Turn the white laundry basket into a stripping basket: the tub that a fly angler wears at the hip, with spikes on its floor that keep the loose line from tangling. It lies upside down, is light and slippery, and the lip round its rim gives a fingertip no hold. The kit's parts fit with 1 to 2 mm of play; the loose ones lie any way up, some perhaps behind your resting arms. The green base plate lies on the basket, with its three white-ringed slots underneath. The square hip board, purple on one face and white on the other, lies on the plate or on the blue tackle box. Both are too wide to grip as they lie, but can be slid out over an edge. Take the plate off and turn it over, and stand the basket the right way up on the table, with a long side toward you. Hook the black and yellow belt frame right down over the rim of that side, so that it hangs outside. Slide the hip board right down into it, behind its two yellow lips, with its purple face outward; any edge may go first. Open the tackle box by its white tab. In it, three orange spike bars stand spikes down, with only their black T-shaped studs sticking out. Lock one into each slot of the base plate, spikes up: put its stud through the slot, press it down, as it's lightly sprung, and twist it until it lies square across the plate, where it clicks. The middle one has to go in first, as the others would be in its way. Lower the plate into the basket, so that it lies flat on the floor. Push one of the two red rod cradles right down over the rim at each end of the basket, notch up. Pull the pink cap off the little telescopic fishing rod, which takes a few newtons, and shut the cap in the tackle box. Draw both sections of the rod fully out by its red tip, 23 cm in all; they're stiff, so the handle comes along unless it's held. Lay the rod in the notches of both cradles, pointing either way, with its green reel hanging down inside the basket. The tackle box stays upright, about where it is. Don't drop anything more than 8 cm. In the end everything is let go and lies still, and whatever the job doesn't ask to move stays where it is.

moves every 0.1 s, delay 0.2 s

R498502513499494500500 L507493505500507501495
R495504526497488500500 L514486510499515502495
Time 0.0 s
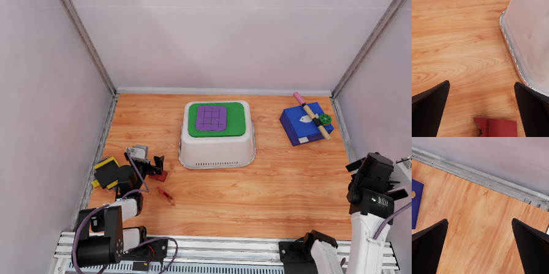C559 R633689319574553541538517409085 L445723361524519595597496476084

R494505534496485499495 L522478516499522504491
R494502538497483498495 L527468520501528504495
R493496540500482497493 L529469518500530505491
R494492541502482497500 L531473514499531505494
R494488542503482496495 L532478512497531505491
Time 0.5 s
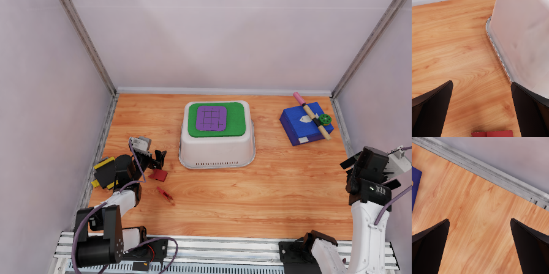C559 R632695326567560543547510412081 L450716367539520590592498460075

R493488545503481496500 L533481511496532504495
R493485545503481496500 L535481511495532504491
R493481546505481496500 L535479510496532504494
R494478545506482495500 L537479508496533504491
R494479544506482495500 L538479506496533503494
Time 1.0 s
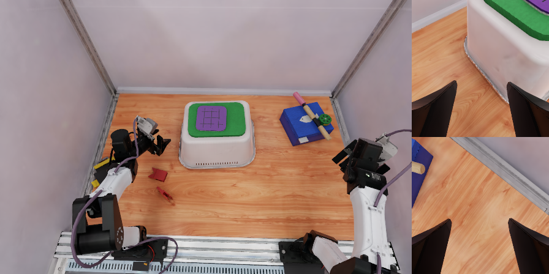C559 R630700337557565551563506422076 L458706376564524573575503434063

R493480545505482495493 L538481505495533503491
R493480546505481496493 L538483503495533503494
R492480548505480496493 L538484501494533503493
R492481548505480496500 L537485499494533502500
R492481547505480496500 L537486496493532501500
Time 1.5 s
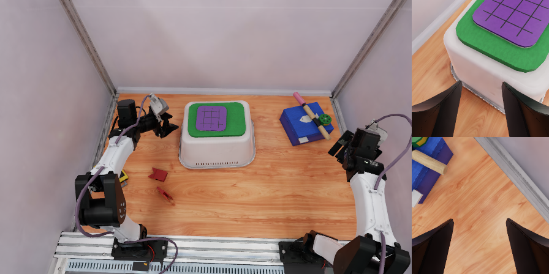C559 R629702348547567558576504435069 L470696385582530548548507413051

R491481546505481496500 L537488493492532501500
R491481544505481496495 L536491488492531500500
R491481543505481496495 L534491485491529500500
R491481544505481496494 L523496477490522498500
R490482546505481496500 L514497472490514496500
